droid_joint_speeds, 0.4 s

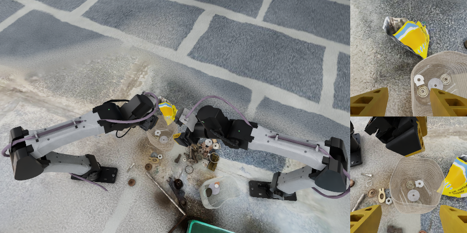R joints 68 90 71 -19 -4 -2, 164 34 225, 24 77 -59, 95 -31 -2, 61. L joints -53 73 61 -44 -16 -20, 230 167 190, 55 -26 -79, -47 -88 -3, 43. Camera -135 34 888, 47 3 -88, 9 -100 2

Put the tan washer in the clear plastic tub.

[0.00, 0.00, 0.00, 0.00, 0.00, 0.00, 0.34, 0.00, 0.01, 0.02, -0.02, 0.00, 0.01, 0.54]
